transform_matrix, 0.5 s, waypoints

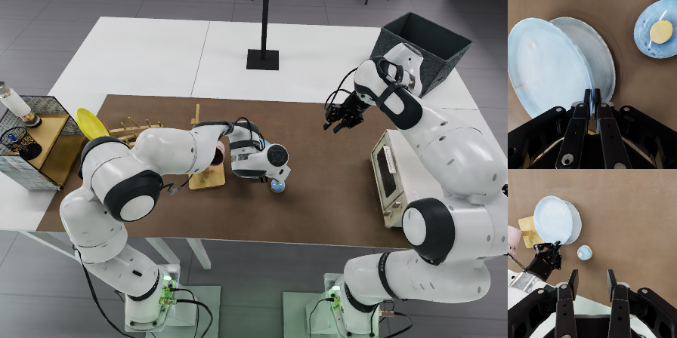R 494 -267 303, -2 42 -91, 4 -91 -42, 42. L 449 -9 75, 44 15 -88, -86 -21 -47, 7. Camera -183 -1 1040, 55 1 -84, 4 -100 2
right matrix: 0.999 0.040 -0.018 0.494 0.044 -0.906 0.421 -0.267 0.000 -0.421 -0.907 0.303; gripper: 0.042
left matrix: 0.260 -0.859 0.441 0.449 -0.965 -0.213 0.153 -0.009 -0.037 -0.465 -0.884 0.075; gripper: 0.007

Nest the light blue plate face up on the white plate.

right matrix: 0.999 0.042 -0.020 0.493 0.046 -0.907 0.419 -0.267 0.000 -0.420 -0.908 0.302
left matrix: 0.299 -0.832 0.467 0.443 -0.954 -0.263 0.144 -0.017 0.003 -0.489 -0.872 0.078; gripper: 0.000
